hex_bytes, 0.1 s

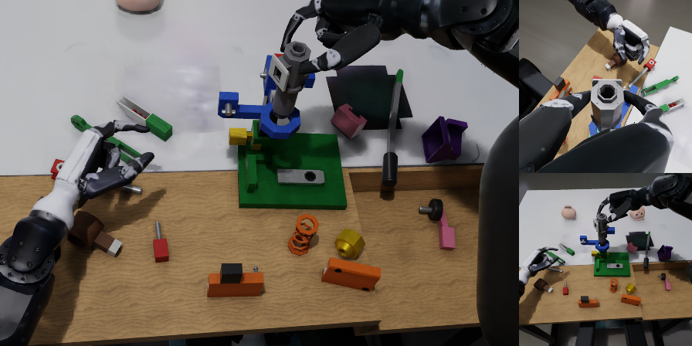R 116 539 523, -68 59 -44, -56 -2 83, 31, tips -3 93 169, -4 143 186, -16 93 120, -33 96 122, -55 97 120. L -67 691 482, 96 2 27, -27 -15 95, 32, tips 0 110 158, 0 164 168, 8 104 106, 27 105 107, 46 109 110. Camera 849, 11 83 54, 99 -13 0

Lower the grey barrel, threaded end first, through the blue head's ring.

7BD7F982080A7EC811FFF800800800800800800800800800800800800800800800800800800800800800966800800800800800800800800800800800800800800800
